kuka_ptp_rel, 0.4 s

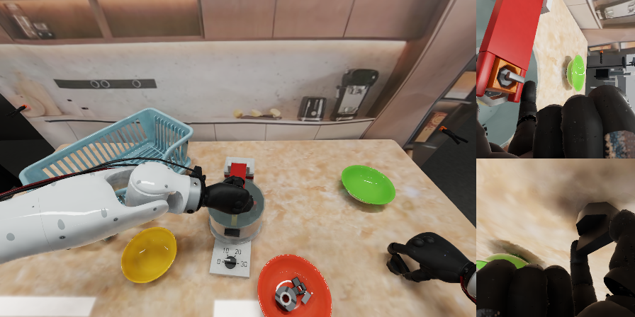R joints -97 -8 46 -85 -42 -1 -24, 349 -450 27, -2 21 -98, -100 -10 0, 44, tips -12 -126 189, -11 -173 188, -10 -141 106, 3 -138 95, 18 -131 88. L joints 28 -50 0 -90 123 -7 27, 495 5 156, 64 -5 -76, -8 -100 0, 64, tips -25 116 187, -20 195 186, -14 141 92, 4 140 85, 17 139 82. Camera 170 -9 615, 70 1 -71, 1 -100 0

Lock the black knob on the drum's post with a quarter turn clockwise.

R: PTP_REL {A1 0.19, A2 0.10, A3 0.07, A4 -0.25, A5 0.52, A6 -0.06, A7 0.87}
R: GRIP(23.9)
L: PTP_REL {A1 0.74, A2 7.13, A3 -2.80, A4 -13.78, A5 -6.52, A6 -6.71, A7 -11.86}
L: GRIP(68.1)
